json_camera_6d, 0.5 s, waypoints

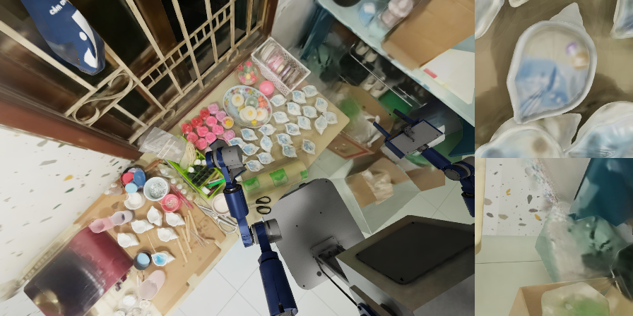R 657 -174 832, -41 -76 51, 81 -56 -19, 86. L -2 -1 843, 24 -2 97, 60 79 -13, 86. Camera 913, 0 -15 -99
{"right": {"position": [0.657, -0.174, 0.832], "rotation": [-0.424, -0.332, -0.843, 0.808, -0.559, -0.186], "gripper": 0.086}, "left": {"position": [-0.002, -0.001, 0.843], "rotation": [0.760, -0.618, -0.201, 0.604, 0.786, -0.133], "gripper": 0.086}}

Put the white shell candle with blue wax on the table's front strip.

{"right": {"position": [0.657, -0.174, 0.832], "rotation": [-0.425, -0.331, -0.843, 0.807, -0.560, -0.187], "gripper": 0.086}, "left": {"position": [-0.006, 0.008, 0.891], "rotation": [0.758, -0.620, -0.203, 0.608, 0.784, -0.126], "gripper": 0.075}}
